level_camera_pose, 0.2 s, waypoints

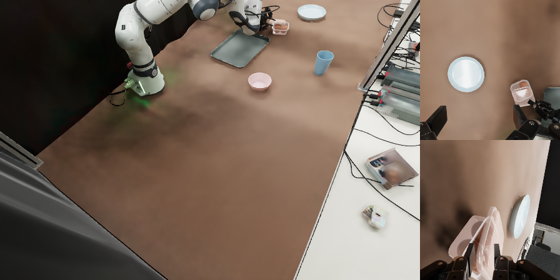R 336 792 1437, 77 50 40, 33 -85 42, 28. L 624 397 1508, -4 100 1, -60 -2 -80, 88. Camera 863, -6 82 57, 100 8 0
R584698609577550540533415542028 L656599627496600501440498420088

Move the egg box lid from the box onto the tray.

R581692608578547540532414540000
